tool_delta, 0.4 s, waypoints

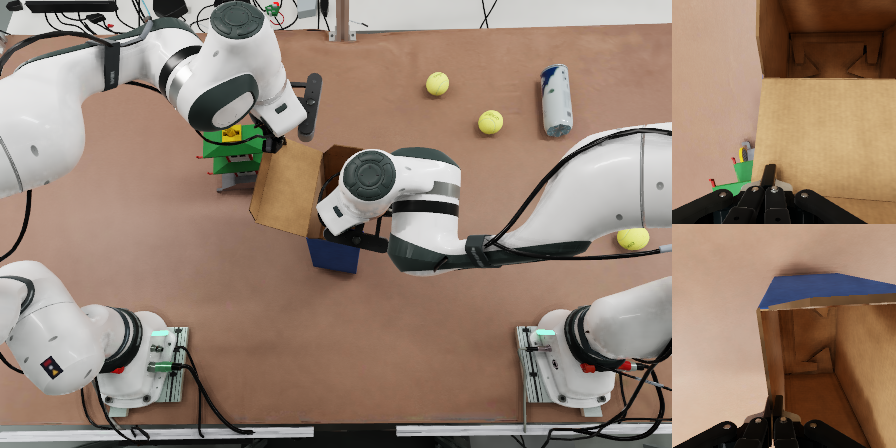R 52 812 339, 4 96 26, -98 -2 21, 4. L -129 740 470, 3 99 10, -15 10 -98, 0. Camera 1039, -1 94 35, 100 1 0

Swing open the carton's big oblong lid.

R500500500500500500496 L500505503500500500501
